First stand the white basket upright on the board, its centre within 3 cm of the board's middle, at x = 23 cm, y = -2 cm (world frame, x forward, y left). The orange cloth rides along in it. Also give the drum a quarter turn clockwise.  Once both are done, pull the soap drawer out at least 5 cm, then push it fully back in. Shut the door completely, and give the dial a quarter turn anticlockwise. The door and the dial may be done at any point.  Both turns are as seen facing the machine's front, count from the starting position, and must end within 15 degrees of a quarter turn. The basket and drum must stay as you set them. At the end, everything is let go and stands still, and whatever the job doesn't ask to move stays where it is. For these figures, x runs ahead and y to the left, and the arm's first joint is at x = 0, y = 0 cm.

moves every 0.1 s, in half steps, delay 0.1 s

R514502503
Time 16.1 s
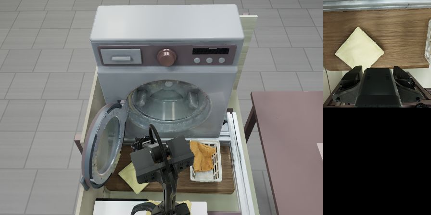C553 R488708347504599511400503505056

R526504506497500501500
R549504509494502504489
R565508512492504503489
R564508511493508501494
R562510510494506504491
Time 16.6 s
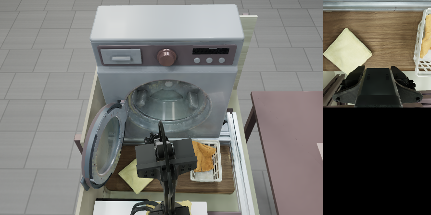C553 R500709349503600508400503502046

R565508512494506504491
R565508512492508503495
R545508509494506504500
R537508507495506502495
R532508507495504502495
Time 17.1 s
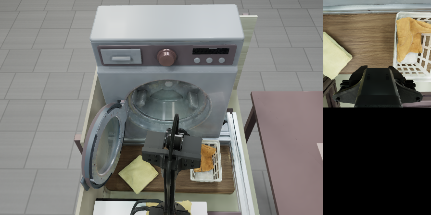C553 R512710351501600504400501504037

R530508508
R523506507
R518506504
R515506505
R509504504
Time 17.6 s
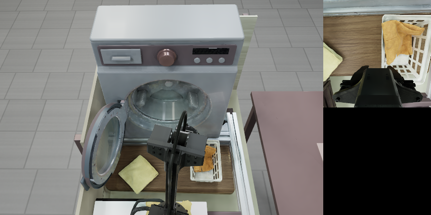C553 R519711352501600503400501504033

R507504504496500503500
R510506503
R513506504
R509506504
R504504502
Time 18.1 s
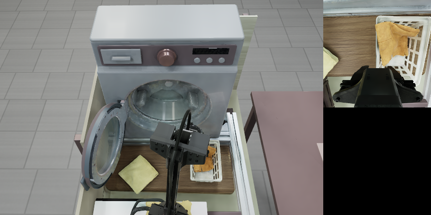C553 R521711353500600502400500504033

hold
R499504502
R498504504
R498504504
hold
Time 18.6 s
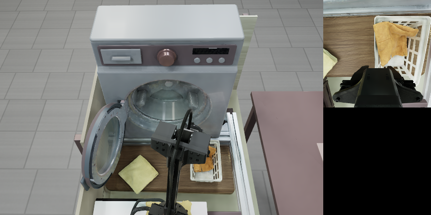C553 R522711353500600501400500504033

hold
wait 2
R498508499
R500516500
R500530500
R500538500
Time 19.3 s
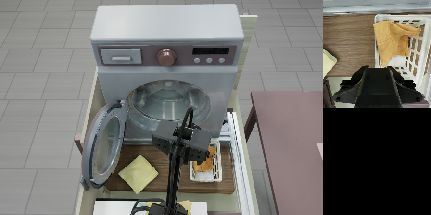C553 R522714353499600500400499505033

R498526499
R499520497
R501518498
R499512497500500500467
R498504499500500500467
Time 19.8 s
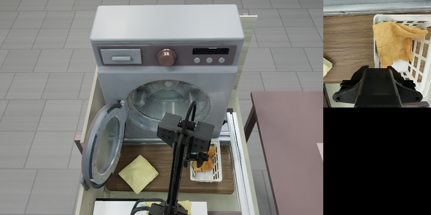C553 R522719353499600500400499505019

R498502499501500498482
R499502497500500500494
R500502500500500500494
R501502498500500500494
R501490498
R501478498
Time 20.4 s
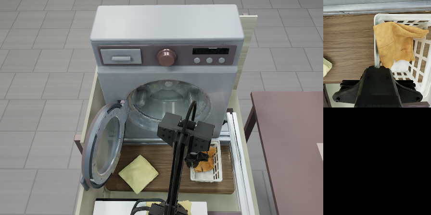C553 R522719353499600500400499505007

R499470502
R499466502
R501476503
R503488504
R502494501
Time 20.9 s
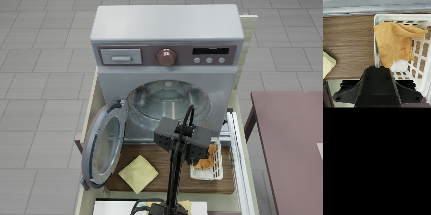C553 R521715353499600500400499505007

hold
hold
R500496500
hold
hold
hold
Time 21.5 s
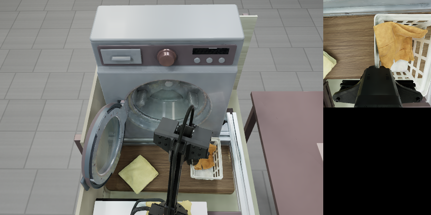C553 R521714353499600501400499505007

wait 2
R489500499
R479500498
R454502498
R432504493
R449504495
R452504498
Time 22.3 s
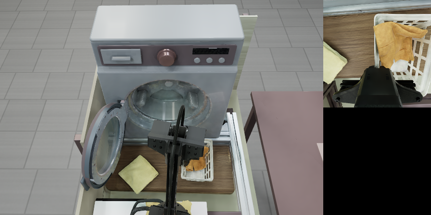C553 R512714352499600499400499505007

R445506495
R444506492
R453508495
R462512495
R470512497
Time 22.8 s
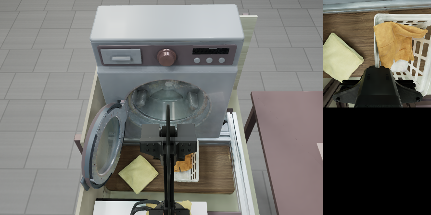C553 R501715352499600501400499506007

R475512497
R482510496
R488512496
R491514496
R489516495
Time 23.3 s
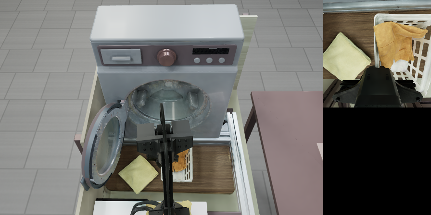C553 R497717352499600501400499504007

R490514493
R492512494
R496510496
R496510498500502500519
R497508496500502500519
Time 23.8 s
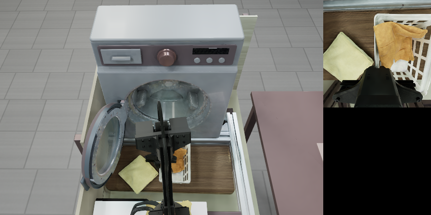C553 R496719352499600501400499505009

R497506496498500499513
R500506496
R498506495
R498504495
hold
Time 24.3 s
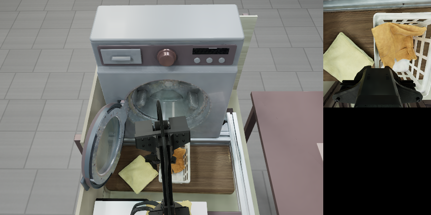C553 R496719351499600501400499505024

hold
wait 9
R501492503
R501482503
R497470510508498502500
R497458521514494503500
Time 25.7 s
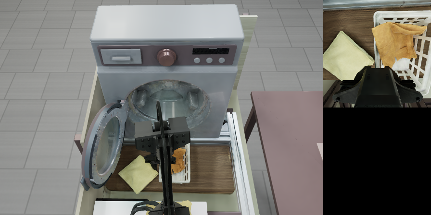C553 R496718351499600501400499506024

R495460533521488503500
R492466543527484504500
R492470552531482504496
R491472558537482502500
R496470558538484501495
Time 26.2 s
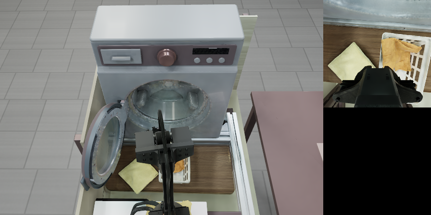C553 R494711359496598520400497492022

R497466561538484499500
R497462561539486497500
R499460557540486495500
R501456556539486493495
R506454556539488493495
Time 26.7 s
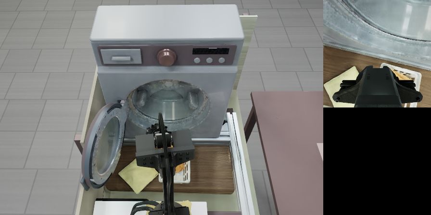C553 R493704372494587549403506477018

R507450555538490490495
R509450549537490487500
R514452549538492481500
R520456546535496479500
R526460542530500475500
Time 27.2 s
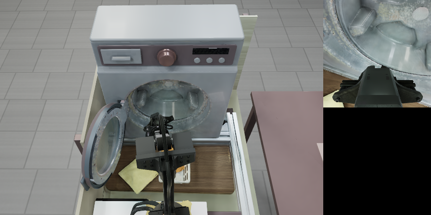C553 R495693384499565576409530472012

R534466539528502471500
R539470535524506469500
R541476529520510468500
R544476524516512468495
R547478519512514466495
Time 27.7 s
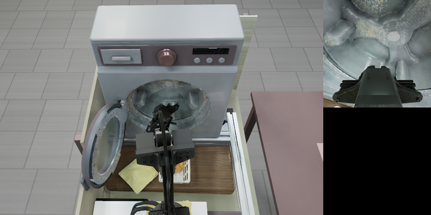C553 R504686391519547586422560484008

R547478514511516465500
R547478510508518466500
R547480505503518466500
R546482502501518467500
R547488510498518472496
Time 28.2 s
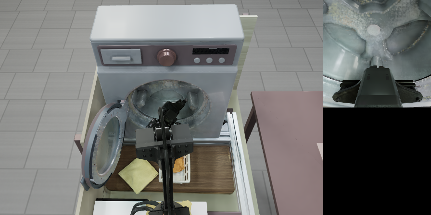C553 R514681391543533584444583497004

R543492517499514479500
R529494514501510489500
R523498516501506494500
R520498519
R522498518502504496500
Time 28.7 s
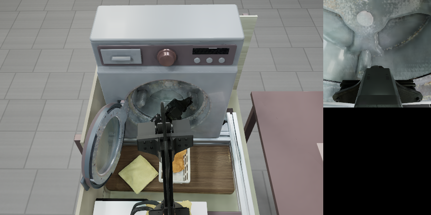C553 R521682394553529580452588499000

R518496518
R514498518500502496500
R514498518
R514498516
R513496513
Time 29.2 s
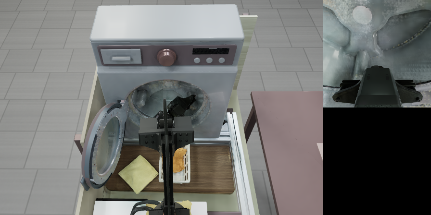C553 R523682397554529579454589500000

R510496512
R507496508
R504494506
R504494506
R504494506
R506494505
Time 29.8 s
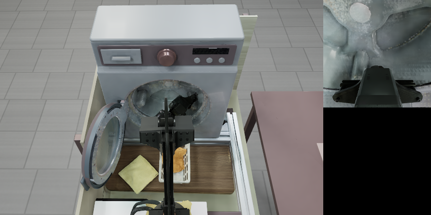C553 R524682398555528579454589500000

R504494504
hold
hold
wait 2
R499508502499500506500
R499514506501500512500
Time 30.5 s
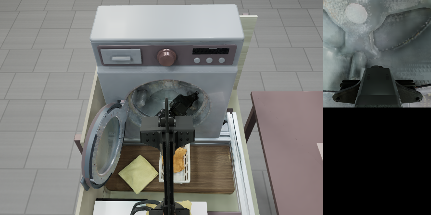C553 R525682398554528579454589500000

R496526509503500521500
R491540509501500530500
R485544504498500535500
R478546500498500539500
R470550498496500540500
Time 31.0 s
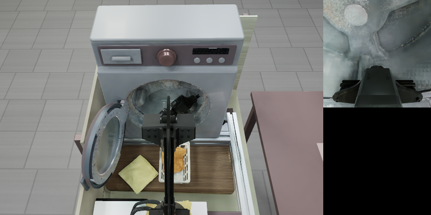C553 R523689400546538580432573504000

R463550498496498540500
R457544497496498540500
R453542497494496539500
R447536499496496540500
R441532498496496540500
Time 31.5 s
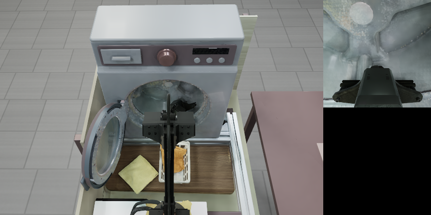C553 R516698401530552580410543505000

R437526496497496538500
R434518499498494539500
R435512497498492537500
R441506498498494530500
R450504498499494524500
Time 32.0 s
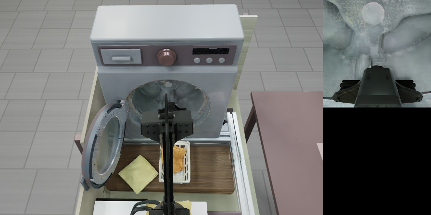C553 R506702401512558580401513505000

R456500498499494520500
R463496498499496515500
R467498499500496513500
R468498498500496513500
R470496498499496511500
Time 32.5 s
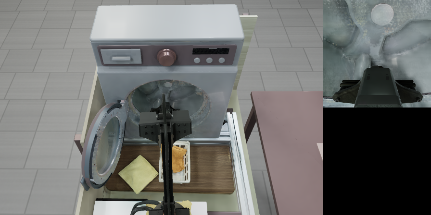C553 R500702401501559581400496505000

R470496498499494511500
R468496498500494513500
R475498497500496509500
R481498497
R483500498
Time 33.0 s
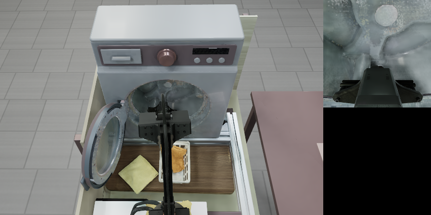C553 R497702401496559581401489504000

R481500497
R483500498
R487500498
R490500497
R496500498
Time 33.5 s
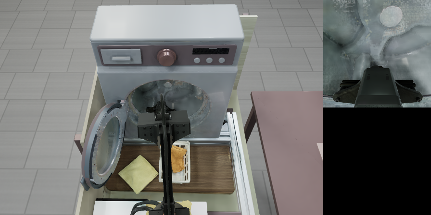C553 R495701401495559581401488502000

hold
hold
hold
R502492492502504501500
R504486487503508504500
R508468470506514510500
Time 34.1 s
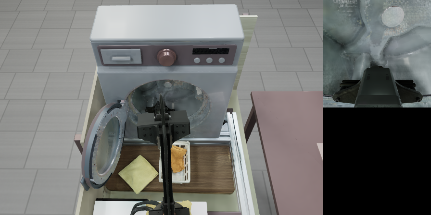C553 R495701400495558581401487504000

R515454456511520514500
R518440446517522520500
R524432438520524523500
R522430437521524526514
R518430440523522529505
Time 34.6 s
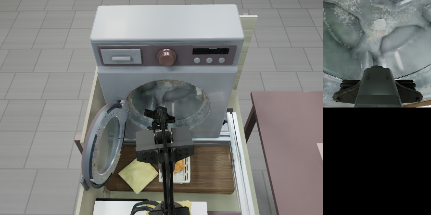C553 R496687386499548588407468516004

R511428450523518531500
R507428459523516531500
R499424470519516534507
R492424480516512535508
R487422485518510536507
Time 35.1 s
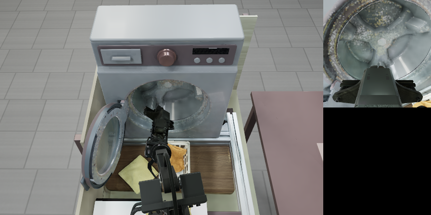C553 R494670377498532595422440518006

R488420488518512536500
R485418490518512536506
R484414492521510535505
R484416492519508534507
R485416490518510536505
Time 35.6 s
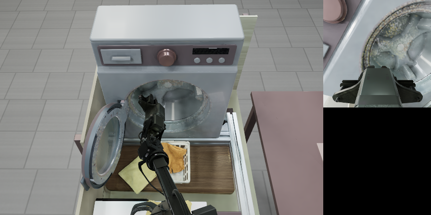C553 R489654374498520598445418516014

R481418493518510536506
R480420495518510536500
R470428498515508537505
R463438502513508537500
R457450510512504535505
